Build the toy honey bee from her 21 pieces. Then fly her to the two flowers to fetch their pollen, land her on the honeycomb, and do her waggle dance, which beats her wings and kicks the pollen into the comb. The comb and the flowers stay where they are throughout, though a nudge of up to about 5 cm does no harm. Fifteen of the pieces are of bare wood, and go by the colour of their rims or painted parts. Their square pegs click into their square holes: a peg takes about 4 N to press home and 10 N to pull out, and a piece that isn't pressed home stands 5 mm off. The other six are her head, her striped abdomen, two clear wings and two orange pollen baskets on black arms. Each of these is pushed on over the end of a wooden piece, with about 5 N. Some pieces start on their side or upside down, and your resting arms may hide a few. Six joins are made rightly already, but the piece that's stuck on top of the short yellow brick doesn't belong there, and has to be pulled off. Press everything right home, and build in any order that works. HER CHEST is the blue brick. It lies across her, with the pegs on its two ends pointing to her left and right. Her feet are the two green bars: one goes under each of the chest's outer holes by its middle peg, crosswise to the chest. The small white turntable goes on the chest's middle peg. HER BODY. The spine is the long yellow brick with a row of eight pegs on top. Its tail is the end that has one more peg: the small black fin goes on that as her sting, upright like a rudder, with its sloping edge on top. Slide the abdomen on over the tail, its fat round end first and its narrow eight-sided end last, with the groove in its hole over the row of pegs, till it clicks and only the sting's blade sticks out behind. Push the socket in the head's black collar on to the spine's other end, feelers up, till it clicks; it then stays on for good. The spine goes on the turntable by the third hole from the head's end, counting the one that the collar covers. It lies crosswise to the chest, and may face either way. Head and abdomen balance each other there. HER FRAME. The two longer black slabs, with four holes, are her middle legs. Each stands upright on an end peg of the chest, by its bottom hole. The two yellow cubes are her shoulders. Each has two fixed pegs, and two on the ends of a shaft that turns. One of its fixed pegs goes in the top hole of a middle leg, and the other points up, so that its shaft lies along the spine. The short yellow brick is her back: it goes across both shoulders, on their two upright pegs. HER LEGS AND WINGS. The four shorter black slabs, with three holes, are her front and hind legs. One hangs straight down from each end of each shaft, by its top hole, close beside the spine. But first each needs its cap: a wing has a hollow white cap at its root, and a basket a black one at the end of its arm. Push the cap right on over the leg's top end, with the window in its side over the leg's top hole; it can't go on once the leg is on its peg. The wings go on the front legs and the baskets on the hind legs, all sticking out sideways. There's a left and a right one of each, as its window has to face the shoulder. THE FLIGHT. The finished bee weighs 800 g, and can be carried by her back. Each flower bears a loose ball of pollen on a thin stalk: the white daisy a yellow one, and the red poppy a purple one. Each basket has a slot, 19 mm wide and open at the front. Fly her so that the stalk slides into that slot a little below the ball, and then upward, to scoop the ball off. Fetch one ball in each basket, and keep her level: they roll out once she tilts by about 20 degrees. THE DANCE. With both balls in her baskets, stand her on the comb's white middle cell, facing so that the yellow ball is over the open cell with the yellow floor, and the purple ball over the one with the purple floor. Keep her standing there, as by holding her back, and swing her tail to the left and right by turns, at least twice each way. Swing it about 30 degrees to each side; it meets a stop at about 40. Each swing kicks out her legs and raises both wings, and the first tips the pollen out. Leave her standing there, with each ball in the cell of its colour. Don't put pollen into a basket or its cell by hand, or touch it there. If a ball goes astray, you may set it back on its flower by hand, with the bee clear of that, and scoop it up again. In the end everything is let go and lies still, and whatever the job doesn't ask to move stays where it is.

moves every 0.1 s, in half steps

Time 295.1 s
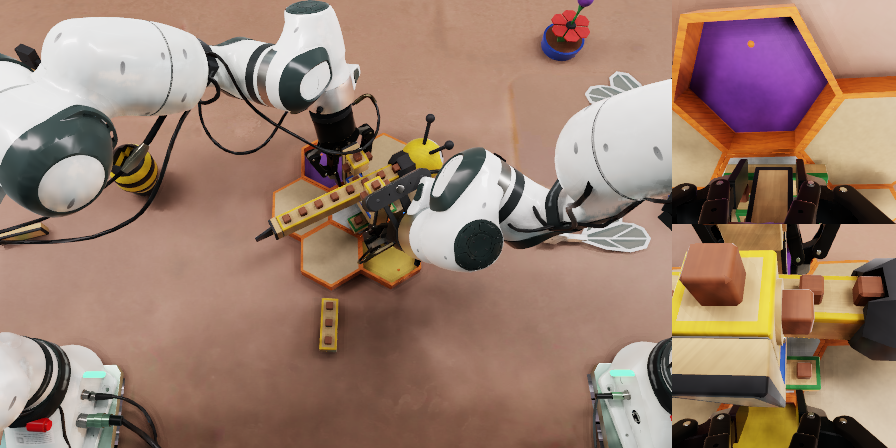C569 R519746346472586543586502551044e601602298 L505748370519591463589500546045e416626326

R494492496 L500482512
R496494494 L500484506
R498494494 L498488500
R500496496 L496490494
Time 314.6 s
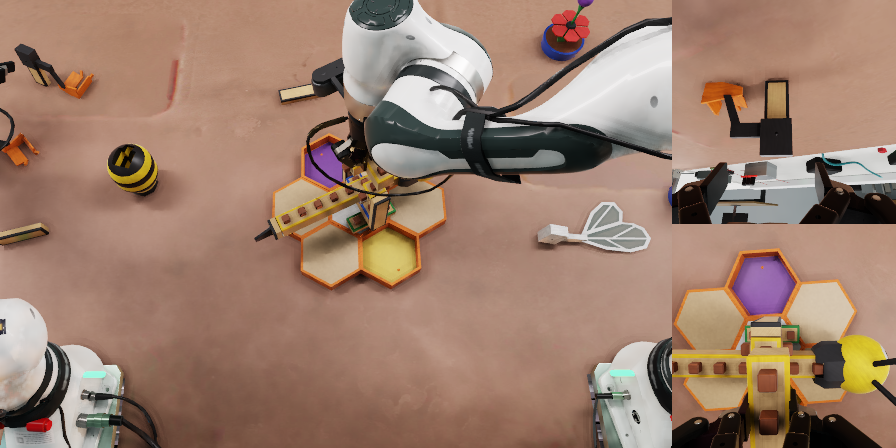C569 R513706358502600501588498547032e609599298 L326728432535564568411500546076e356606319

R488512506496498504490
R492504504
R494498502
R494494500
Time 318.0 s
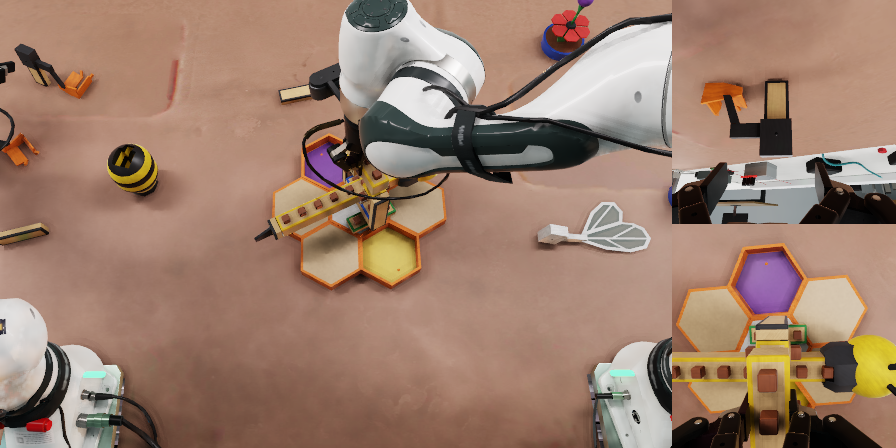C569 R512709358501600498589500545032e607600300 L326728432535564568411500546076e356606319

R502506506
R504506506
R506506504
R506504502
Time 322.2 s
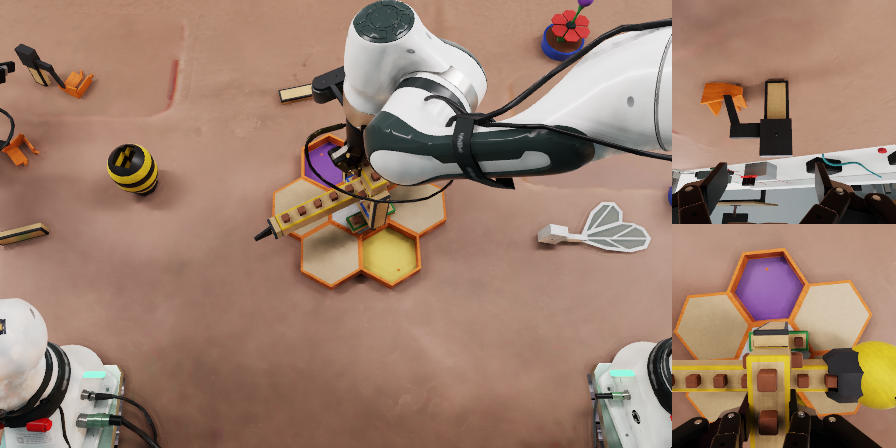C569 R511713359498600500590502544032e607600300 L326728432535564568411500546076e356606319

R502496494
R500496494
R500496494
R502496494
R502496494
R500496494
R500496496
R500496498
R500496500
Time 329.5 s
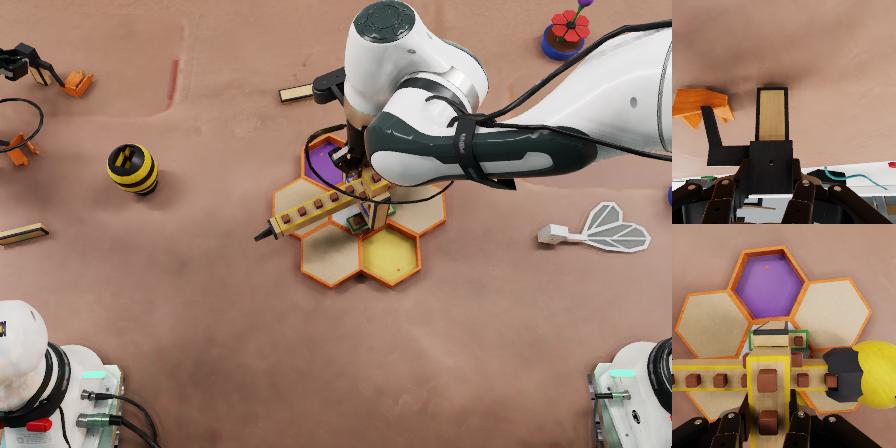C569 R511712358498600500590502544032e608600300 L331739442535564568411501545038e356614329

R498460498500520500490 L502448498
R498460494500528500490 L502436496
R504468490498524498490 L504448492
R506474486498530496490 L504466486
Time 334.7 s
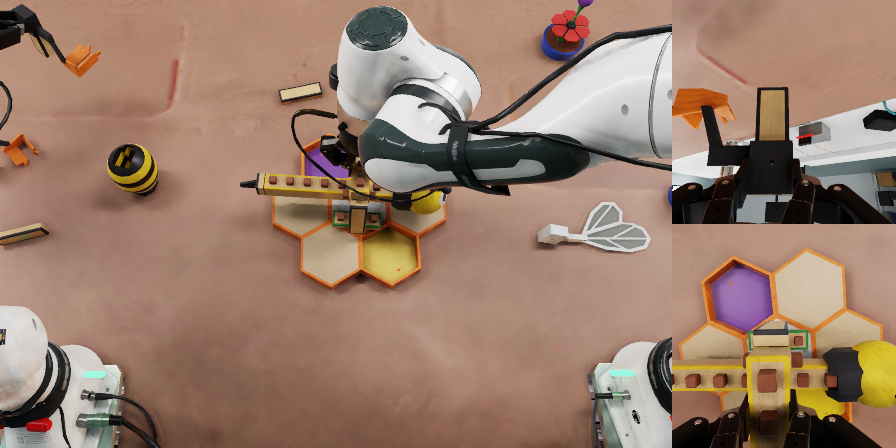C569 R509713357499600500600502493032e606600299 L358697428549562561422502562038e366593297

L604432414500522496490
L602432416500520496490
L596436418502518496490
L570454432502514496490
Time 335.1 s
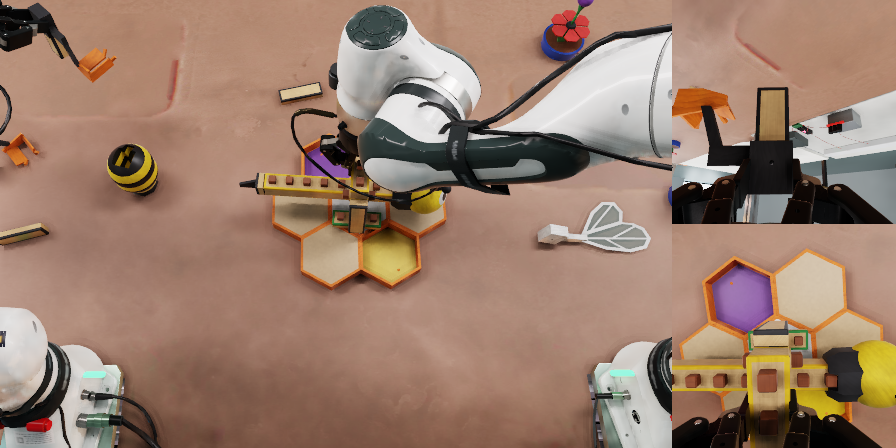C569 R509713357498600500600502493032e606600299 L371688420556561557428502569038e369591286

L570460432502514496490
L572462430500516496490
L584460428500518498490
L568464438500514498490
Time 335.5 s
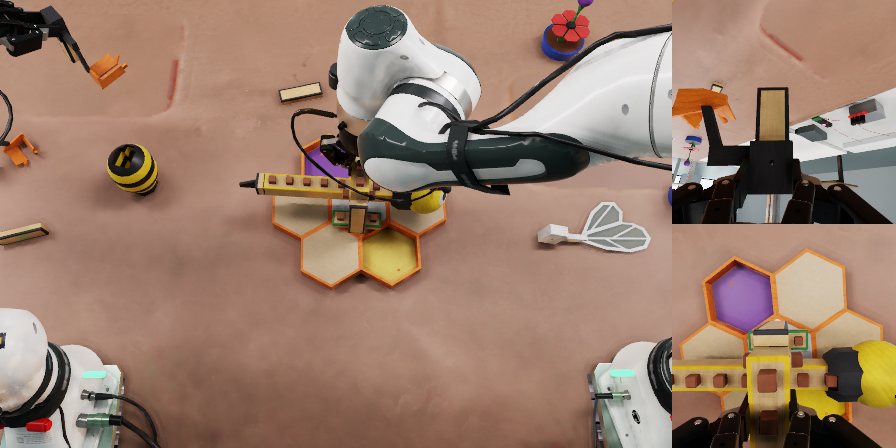C569 R509713357498600500600502493032e606600299 L378685415560560553432503573038e370590280

L572464436500514498490
L576466430500514498490
L584464424502518498490
L568472434502514498490
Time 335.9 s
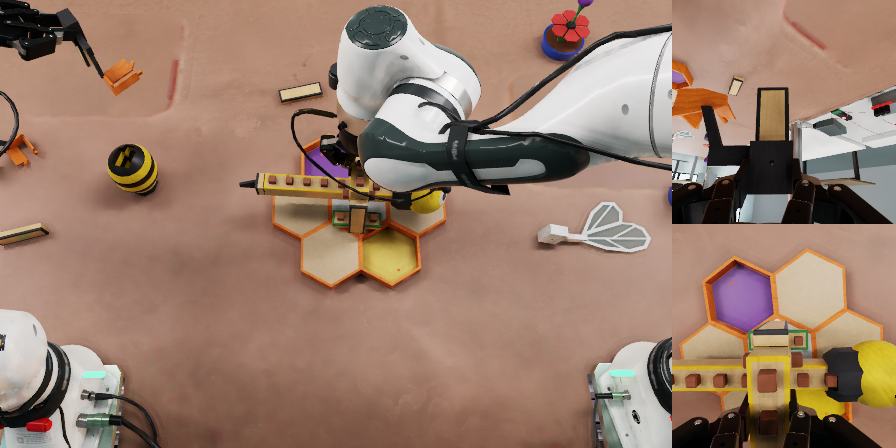C569 R509713357498600500600502493032e606600299 L389680409564559549438503578038e371590273

L570472432502514498490
L572474428500516498490
L584474422500518498490
L566478434500514498490
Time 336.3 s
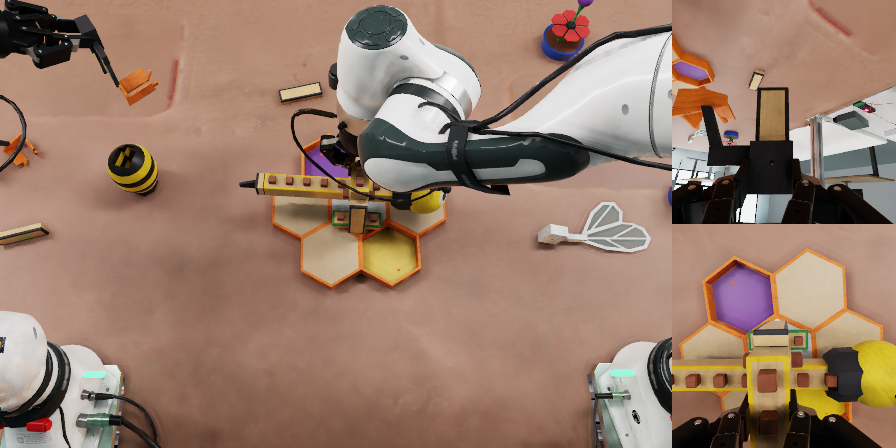C569 R509713357498600500600502493032e606600299 L399677402568558544444503583038e372590267

L568482432502514498490
L572484430502516498490
L582486424502518498490
L566486436502514498490
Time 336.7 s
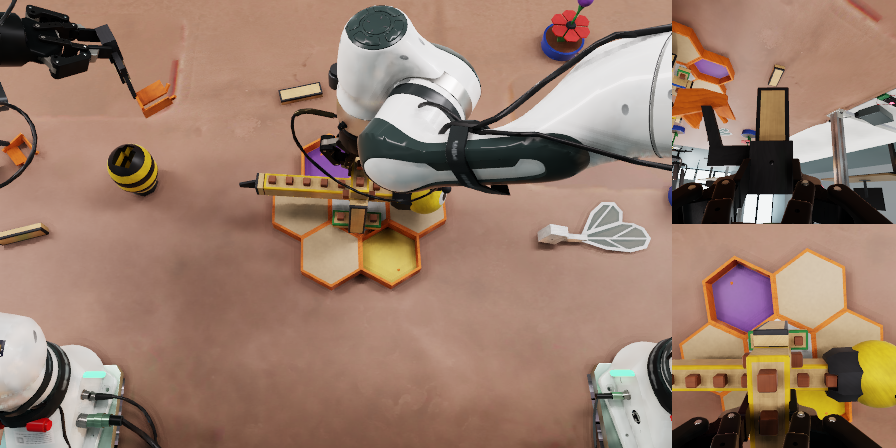C569 R509713357498600500600502493032e606600299 L409676396572557539450503587038e373590262

L568488434502514498490
L572490432502514496490
L582492426502516496490
L566490438502512496490
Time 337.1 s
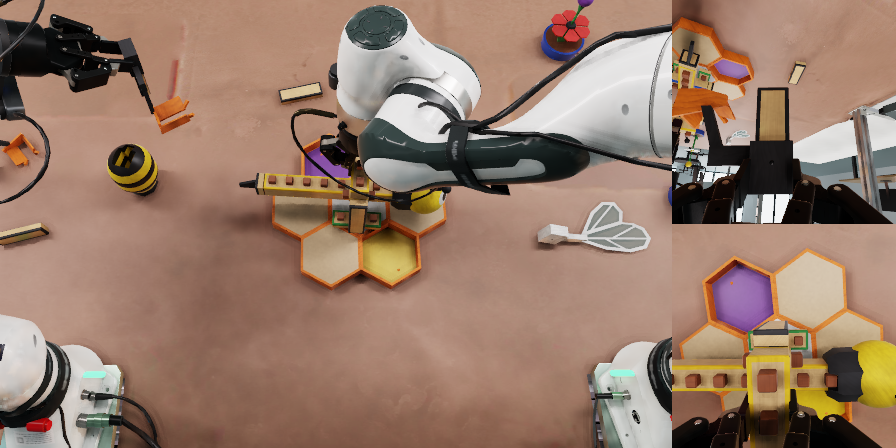C569 R509713357498600500600502493032e606600299 L418676389575558533457503590038e373591258

L570492438504512494490
L572494436504512492490
L584498430504514492490
L566498442506512494490
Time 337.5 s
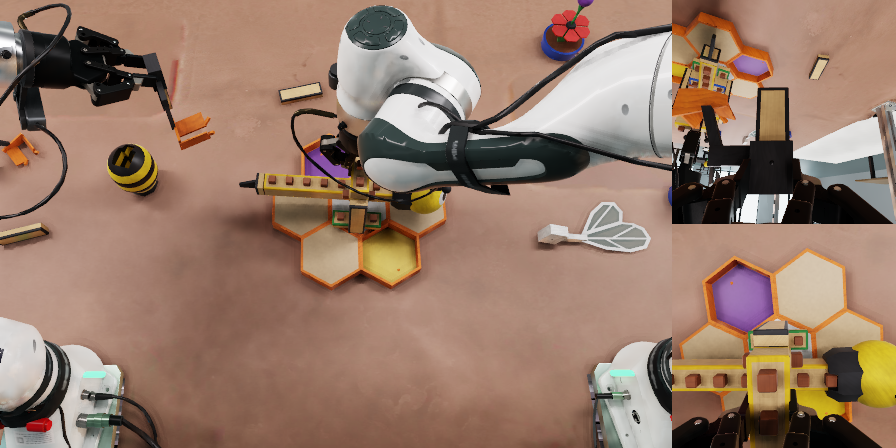C569 R509713357498600500600502493032e606600299 L428677383577557528464504593038e373591256

L566502442506512494490
L566506442508514494490
L574510436508516494490
L558508446508512496490
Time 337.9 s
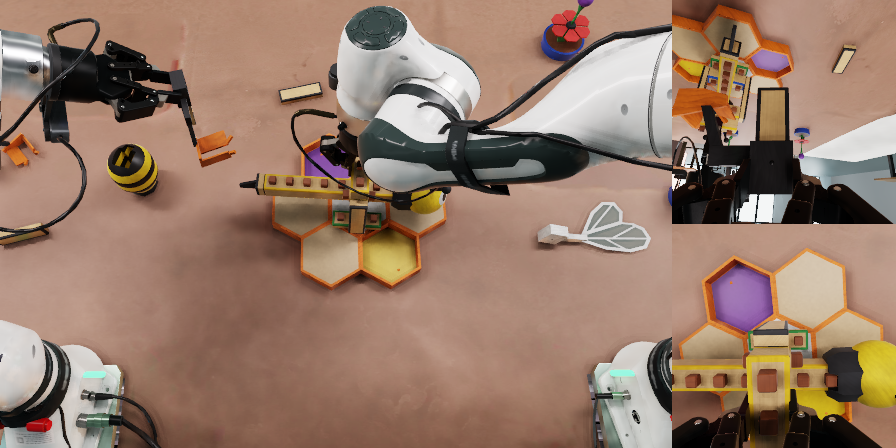C569 R509713357499600500600501493032e606600299 L437679377580556523470505595038e372592255

L558512446508512496490
L560516446510512496490
L570522442510514494490
L554518454510510496490
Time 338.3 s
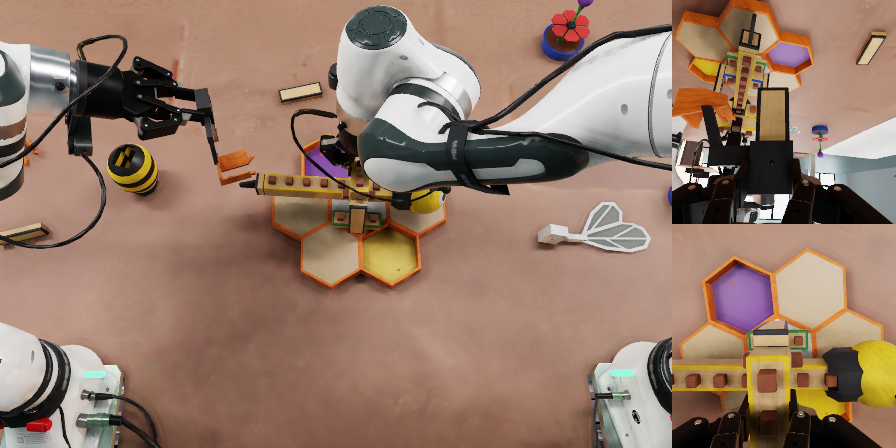C569 R509713357498600500600502493032e606600299 L448682369582554517478504597038e372592255

L554526454508510496490
L558530456508510496490
L568540452508514496490
L552536462506510498490
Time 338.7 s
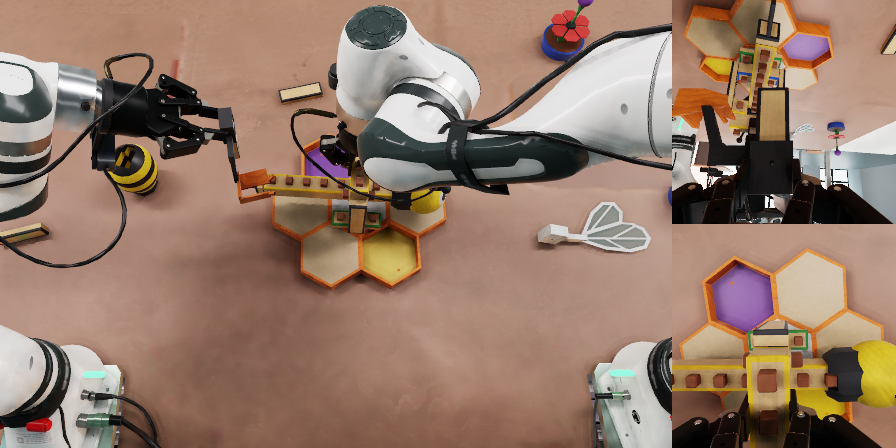C569 R509713357498600500600502493032e606600299 L457685362584553512484503599038e372591256

L554542464506512498490
L556544464506512498490
L566550460506514496490
L552542468504510498490
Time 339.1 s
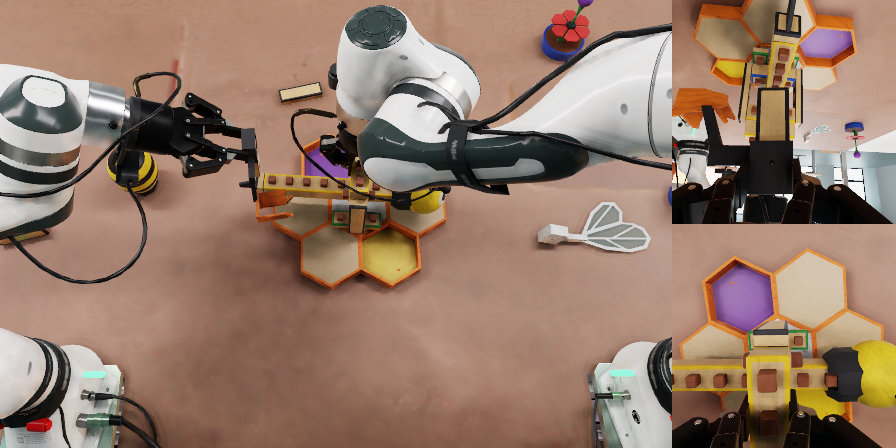C569 R509713357498600500600502493032e606600299 L465691356585552507490502600038e374591260

L554546470504510498490
L556546472506510496490
L566550468508512496490
L554540478506508496490
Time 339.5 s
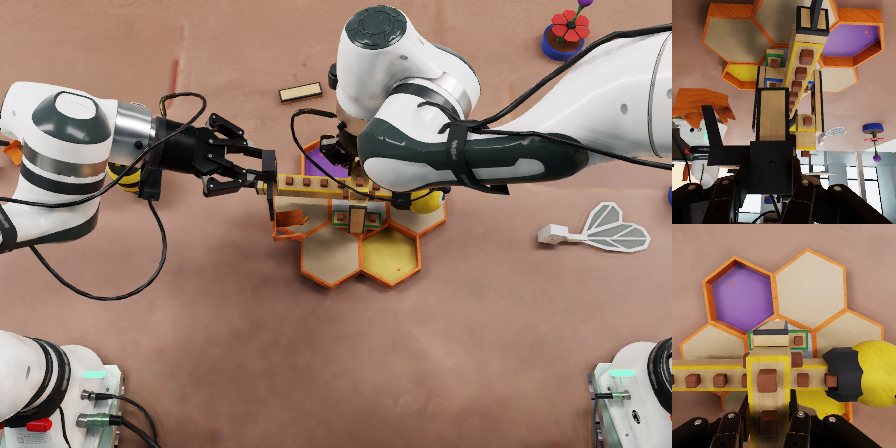C569 R509713357498600500600502493032e606600299 L472698351586552502496502600038e376590266

L556548478506508498490
L556552480506510496490
L562562474506512496490
L550550482504508498490
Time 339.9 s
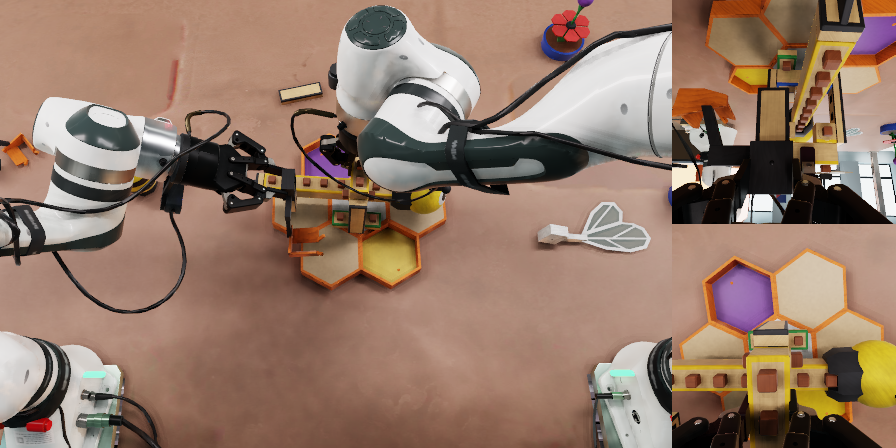C569 R509713357498600500600502493032e606600299 L479705346586551498502501600038e380590274

L550558486504508498490
L552562488506506498490
L554566486506506498490
L556558498504506498490
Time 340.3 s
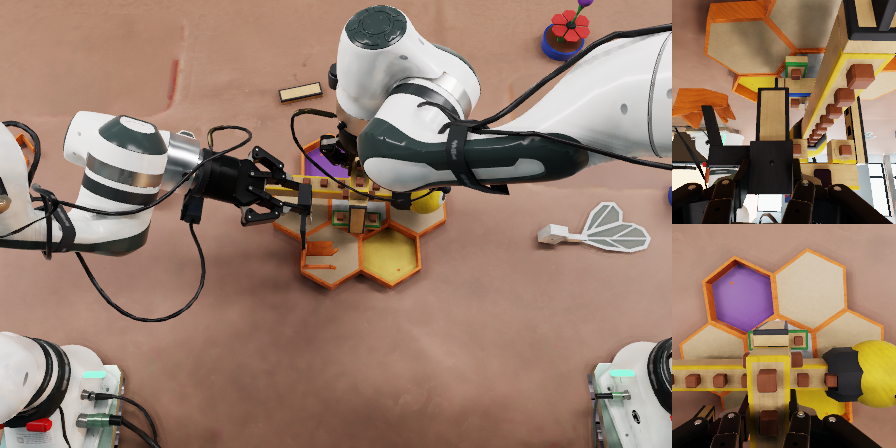C569 R509713357498600500600502493032e606600299 L485713343586550494506501600038e385591284

L556546510504504498490
L550532522
L544518528
L538510524
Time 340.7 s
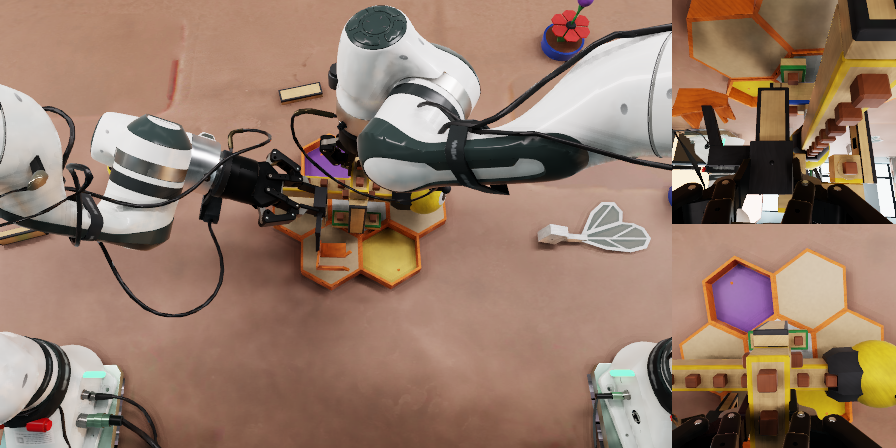C569 R509713357498600500600502493032e606600299 L491718345586550493508501600038e389593293

L532504520
L526502516
L524500512
L522502512
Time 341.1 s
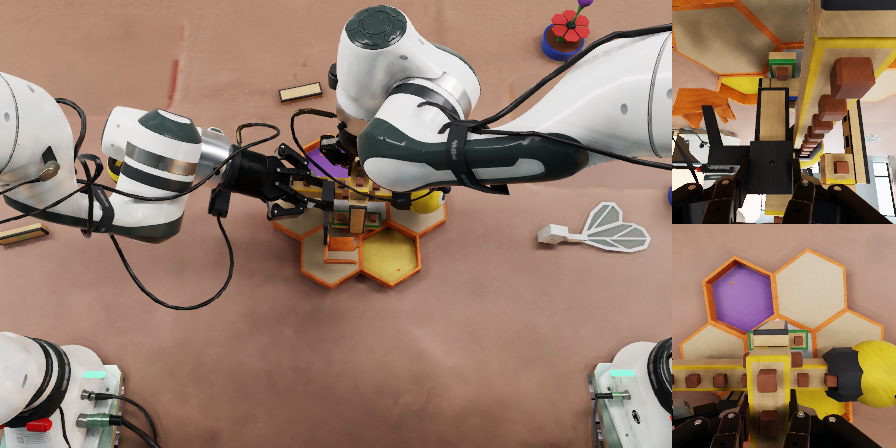C569 R509713357498600500600502493032e606600299 L494718348587550493508501600038e390595296

L522502512
L518502508
L514502504
L510504500
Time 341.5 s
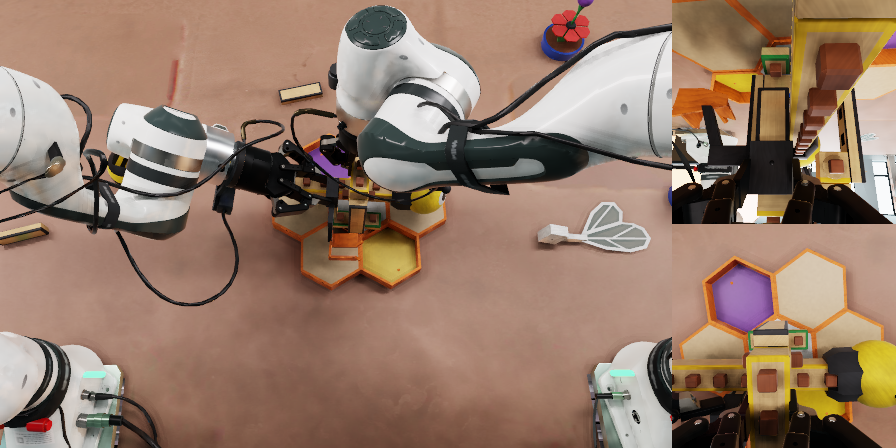C569 R509713357498600500600502493032e606600299 L496718349587550493507500600038e391595297

L508502498
L506502498
L504500500
hold
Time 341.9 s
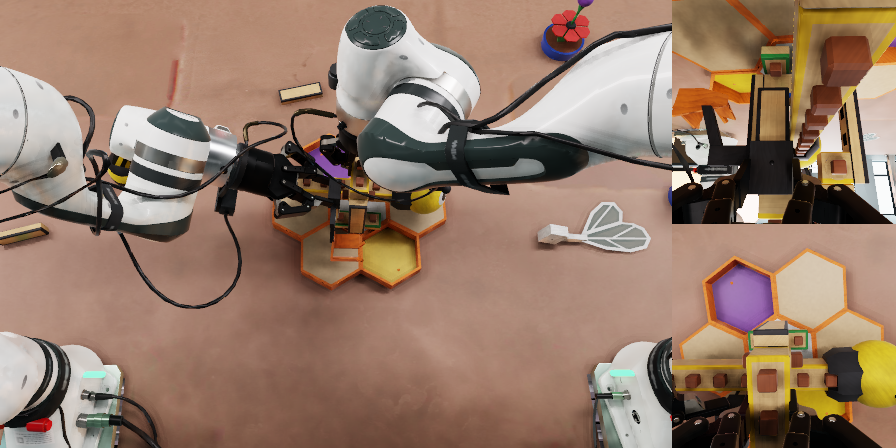C569 R509713357498600500600502493032e606600299 L497718349587550494507499600038e391595297

hold
hold
hold
hold
L500502500500498500490
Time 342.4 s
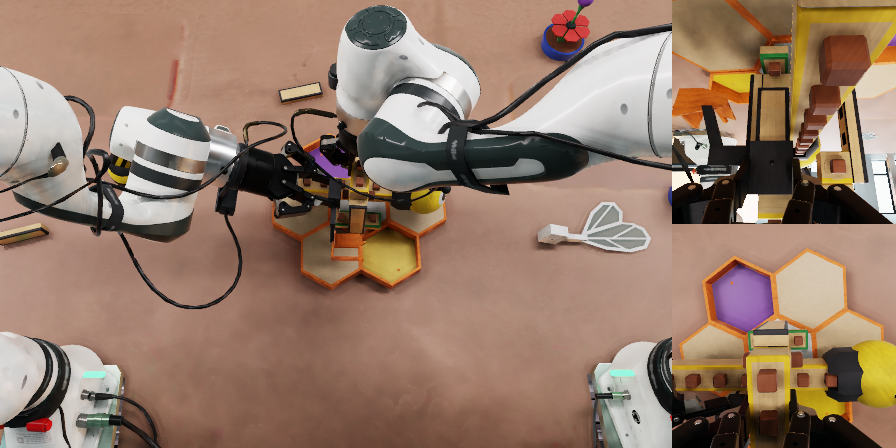C569 R509713357498600500600502493032e606600299 L497718349587550494507499600038e391595297

L500504500500494500490
L502504500
L502504498
L500504496
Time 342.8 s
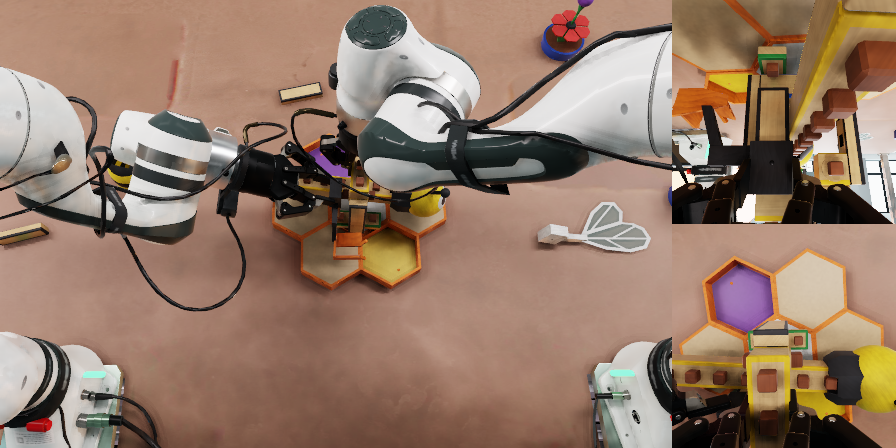C569 R509713357498600500600502493032e606600299 L497719349587549497505499600038e392595298

L500502496
hold
L502500496
hold
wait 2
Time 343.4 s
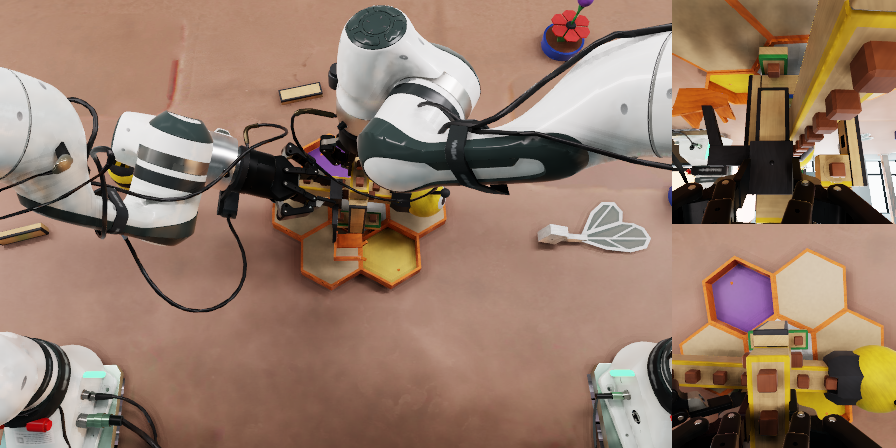C569 R509713357498600500600502493032e606600299 L498719349587550497505499600038e392595298

L502500500
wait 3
L502498500
hold
L502500500
L502500500
hold
L502500500
hold
L504500500
L506500500
L506500500
L508500500
L506498500
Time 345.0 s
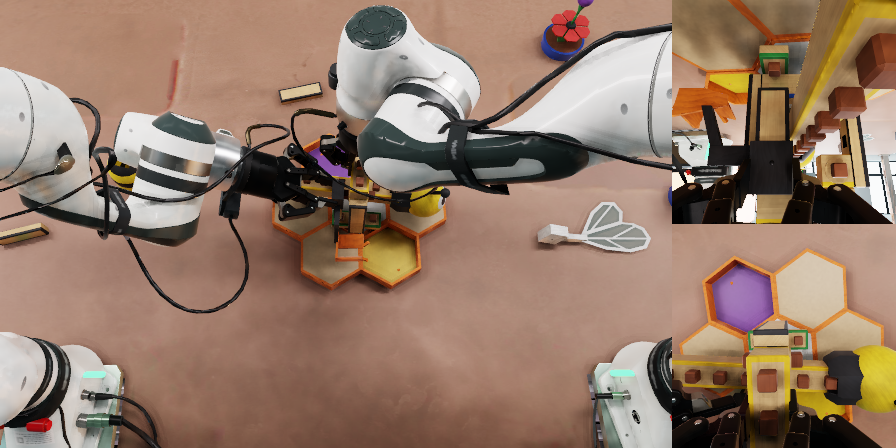C569 R509713357498600500600502493032e606600299 L499719349587550497505499600038e392596298

L506498502
hold
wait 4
R500500498 L510500500
R498500498 L520500498498502498490
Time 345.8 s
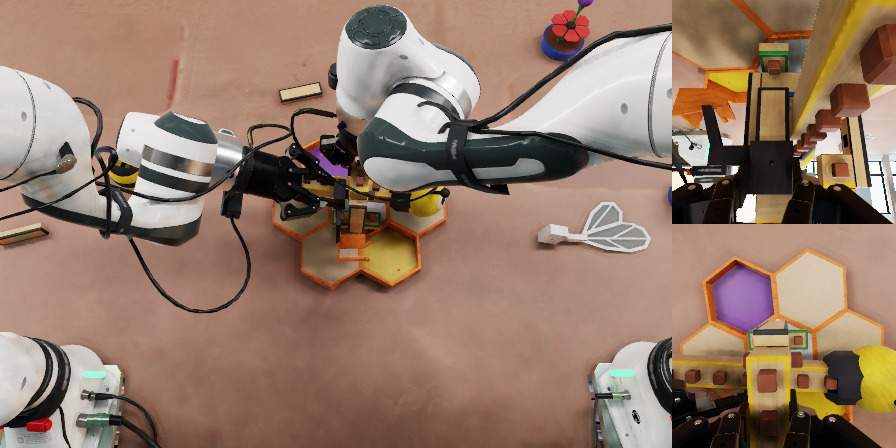C569 R509713357498600500600502493032e606600299 L499719349587550497505499600038e393596298

R484498498502500504490 L534496494498506494490
R472494498502502506490 L546490490496508490490
R464494498502502508490 L552488488494506490490
R456492498502502510490 L554484486492502490490
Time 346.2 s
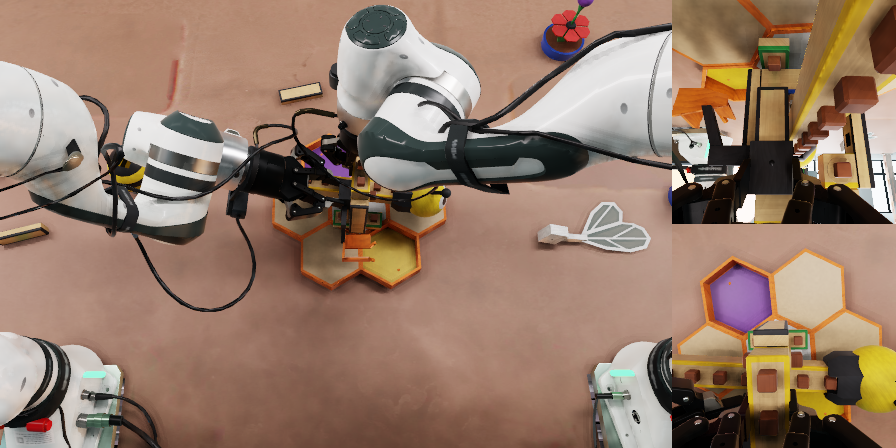C569 R509713357499600500600501493032e606600299 L502720349587549496505499600038e394597300

R452490496504502510490 L550482486498502494490
R450490496504502510490 L548482484502502498490
R450490496504502512490 L546480484504508498490
R448488496504502512490 L546480484506512496490
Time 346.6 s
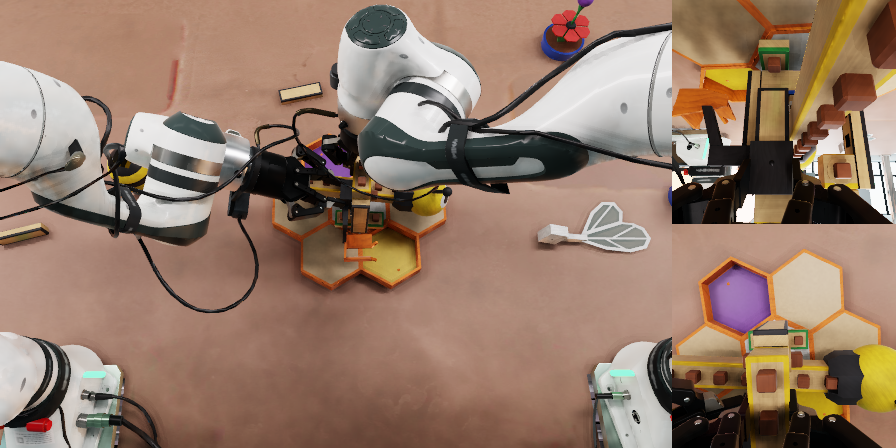C569 R510713358499600500600501493032e606600299 L502720349587550497504499600038e394597300

R458490496502502510490 L536484488502510494490
R466492496502500508490 L526486490498506494490
R466492496502500508490 L524486490498506494490
R472494496502500506490 L516488492498504496490
R478494496 L510490494
R482496496 L504492494
R488496496502500504490 L498494496
R492498496502498502490 L494496498500502498490
R496498496 L488498498
R498498496 L484498500
L484498500
L486498500
L486498500
L486498500
L486498500
L486498500
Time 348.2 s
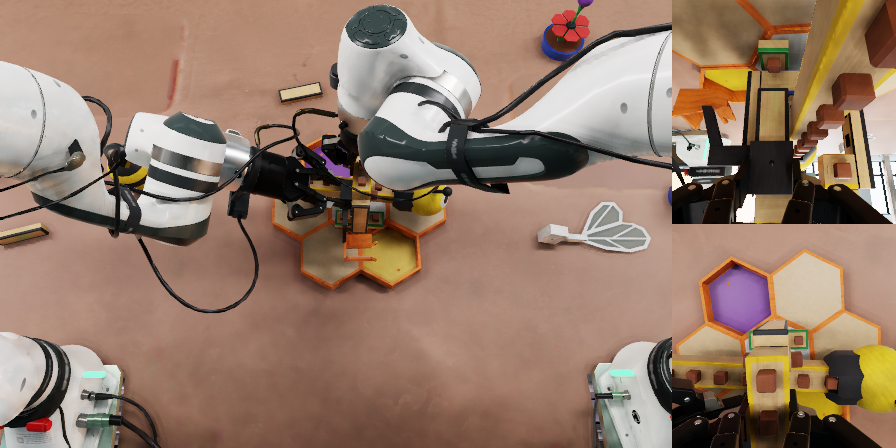C569 R510713358499600500600501494032e606600299 L502720349587550497505499600038e394597300

L486498500
L486498500
R506500498500500500490 L480500500
R512502498500498498490 L474502502500500500490
R518502498 L470504504
R518502498 L468504504
R524504498500500496490 L464506504
R530504498500500494490 L458506506500498502490
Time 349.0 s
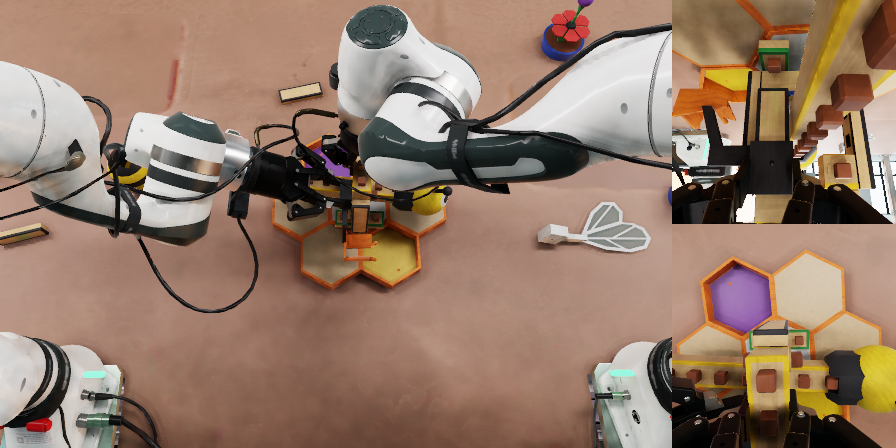C569 R510713358499600500600501494032e606600299 L502720349587550497505499600038e394597300

R532504498500500494490 L458508506
R532504498500500494490 L460508506
R532504498500500494490 L460506506
R532504498500500494490 L460506506
R532504498500500494490 L460506506
R530504498498500494490 L460508506
R530504498498500494490 L460508506
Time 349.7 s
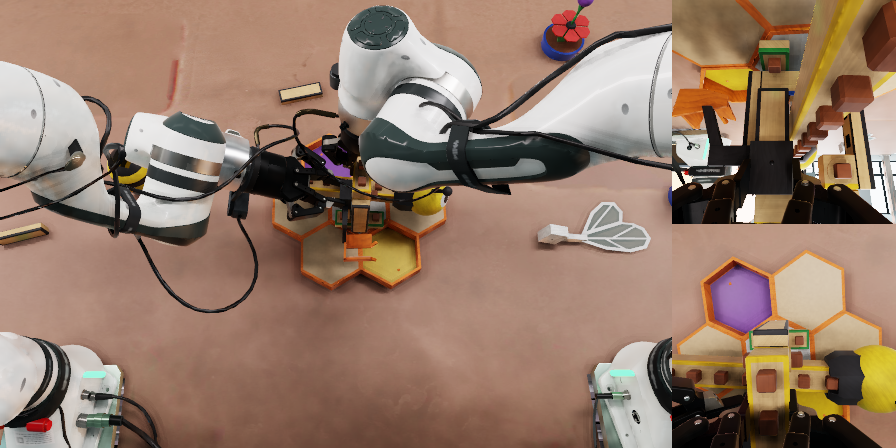C569 R510713358499600501600501494032e606600299 L502720349587550497505499600038e394597300

R530504498498500494490 L460508506
R530504498498500494490 L460508506
R526504498 L466506504
R520504498 L472506504
R516504498498500496490 L480506504
R510504500500500498490 L486506502500500500490
R506504500 L494506502
R502504500500500500490 L500506500
R502504500 L500506500500500500514
R500504500 L500506500500500500513
R500504500 L498506500500500500513
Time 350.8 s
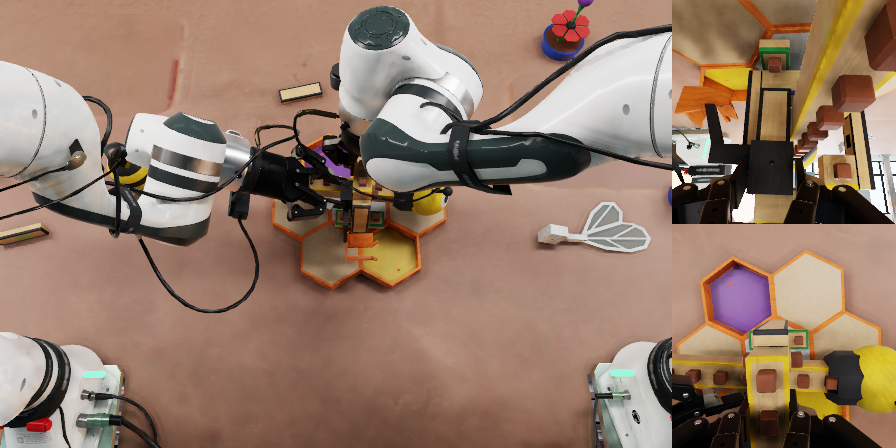C569 R510713357499600501600501495032e606600299 L502720349587549497504499600047e394597300

R500504500 L498506500500500500507
R500504500 L496504500
R500504500 L496504500
R498504500
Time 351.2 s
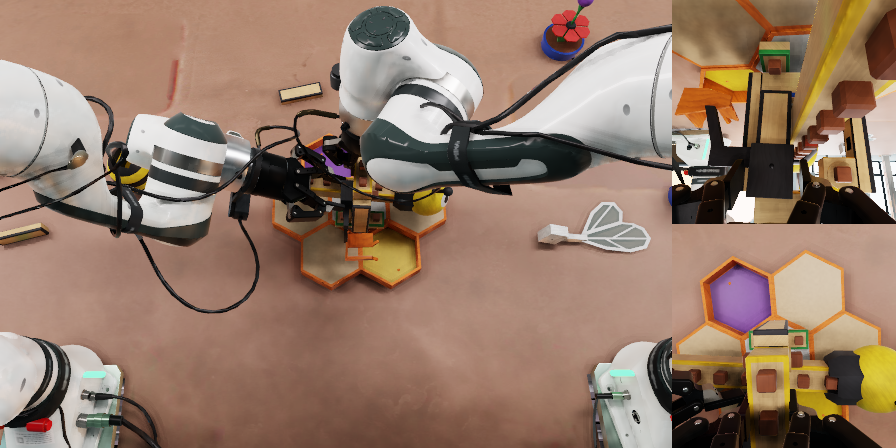C569 R510713357499600501600501495032e606600299 L502721349587550497504499600051e394597300

R498504500
R498504500
R498504500
R498504500
R498504500 L480488502
R500504500 L464478500
R500504500 L448468500
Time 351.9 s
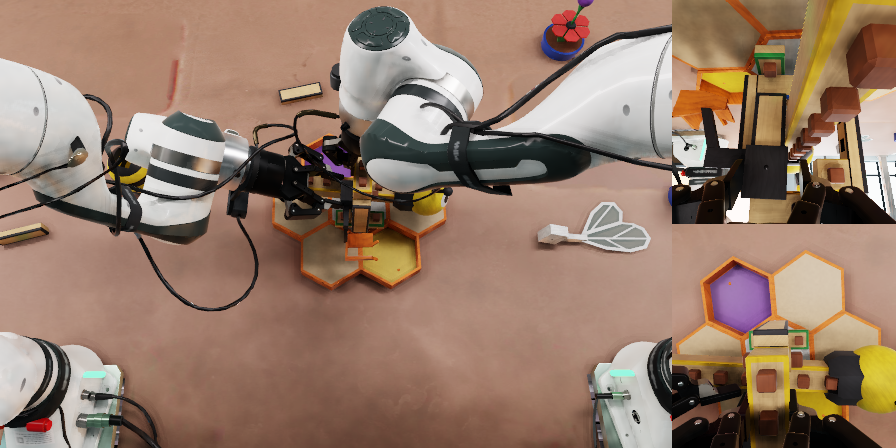C569 R510713357499600501600501495032e606600299 L501721350587550498503499600051e394597300

R500504500 L434458494
R500504500 L412454494500506502500
R500504500 L396454494500506504500
R500504500 L386464492498510504500
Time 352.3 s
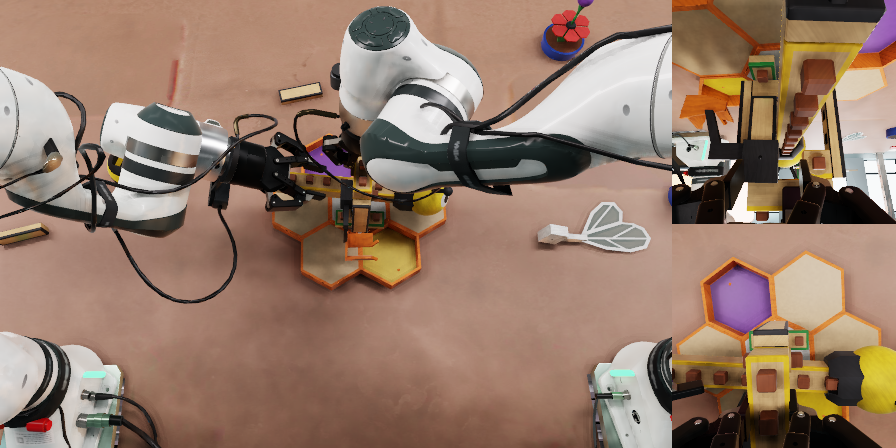C569 R510713358499600501600501495032e606600299 L492717354586550498504496600051e390595296

R500504500 L382474490498512506500
R500504500 L384482488496514506500
R500504500 L386488490496514508525
R500504500 L388490490496514508525
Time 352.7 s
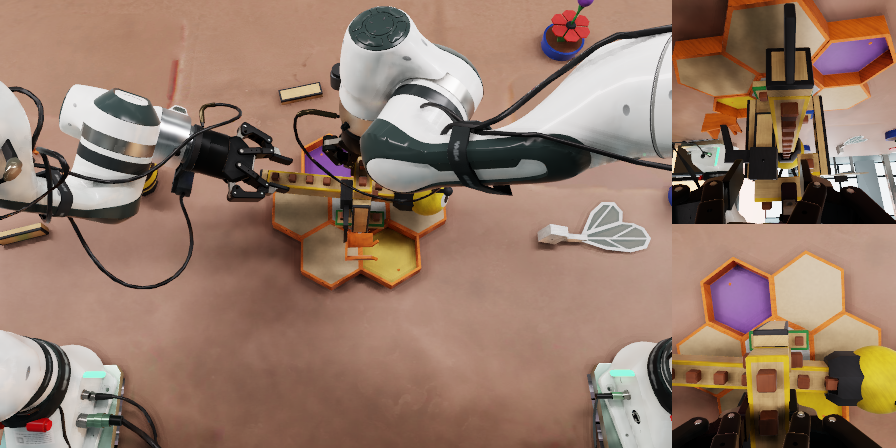C569 R510713358499600501600501495032e606600299 L476716356585552494510495599059e385593292

R500504500 L390492492496514508524
L416490486496510506510
R500504500 L416490484496510506500
L414490482496512508500
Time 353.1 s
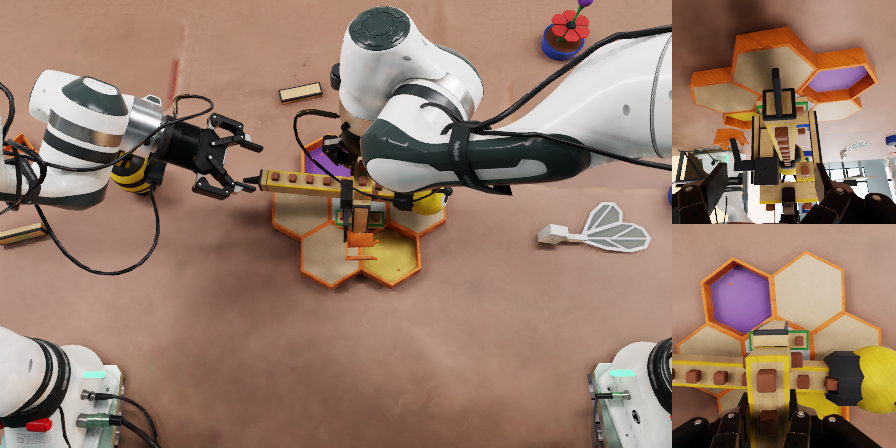C569 R510713358499600501600501495032e606600299 L464717359583555491515494599076e382592292

L402490484496514508500
R500504500 L418488484496510508500
L414490486496510508500
L412490486496512508500
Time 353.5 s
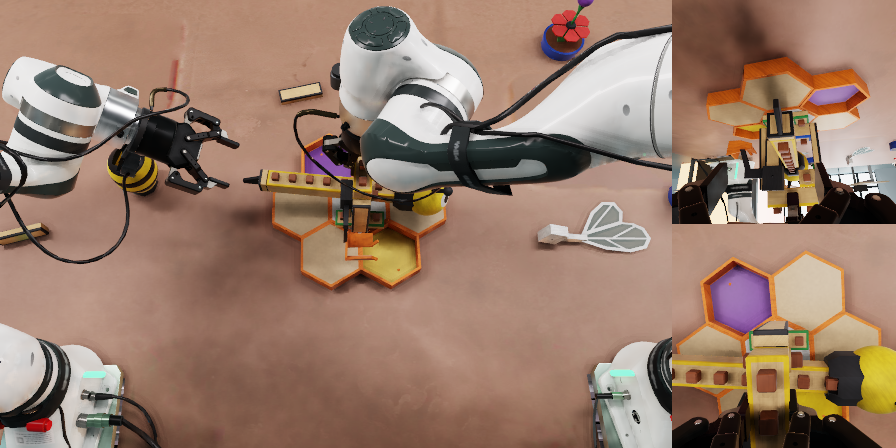C569 R510713358499600501600501495032e606600299 L453718361581557488520493598076e379592292

L402492488496514508500
L422488488496510506500
L420488494498510506500
L418490494498512508500
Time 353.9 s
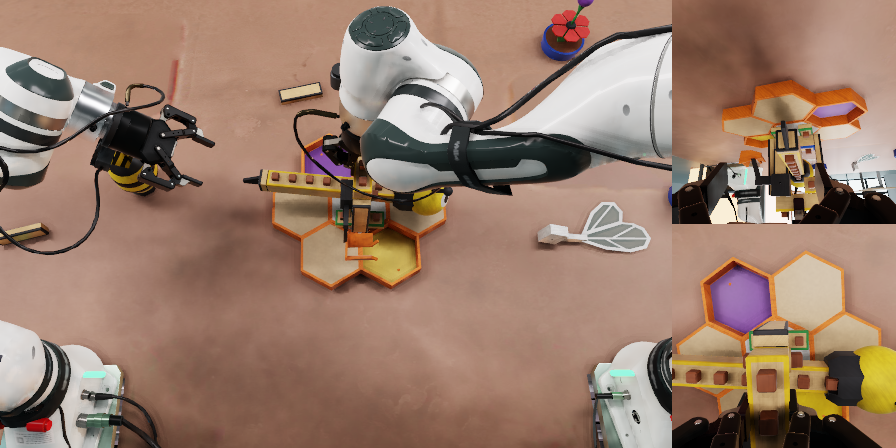C569 R510713358499600501600501495032e606600299 L441719363579559485523494597076e377592293

L406490496500516508500
L424488496500514506500
L420490498500514506500
L416496498498514506500
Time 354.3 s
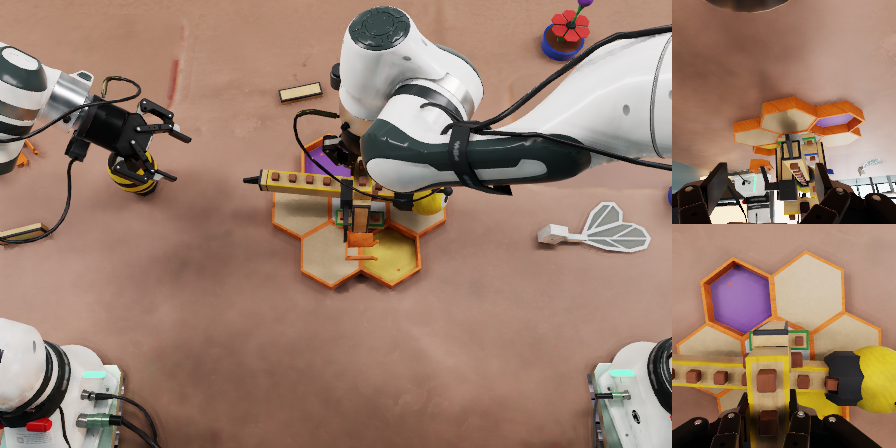C569 R510713358499600501600501495032e606600299 L429718365577562483528493596076e375592293

L406498500498516508500
L424500498496514506500
L420502500496514506500
L416506500496516506500
